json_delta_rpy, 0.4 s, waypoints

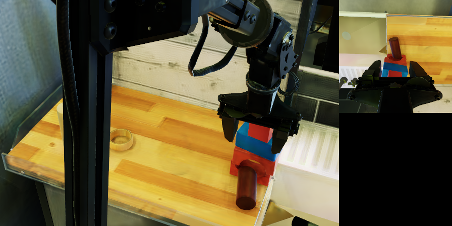R 313 -39 123, 14 3 -99, -8 100 2, 51. Camera -144 -138 534, 70 33 -64, 43 -90 0

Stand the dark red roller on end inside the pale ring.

{"arm": {"position": {"x": -11.5, "y": -2.6, "z": -44.4}, "rotation": {"roll": -0.2, "pitch": -6.6, "yaw": 7.5}, "grip": 0.92}}
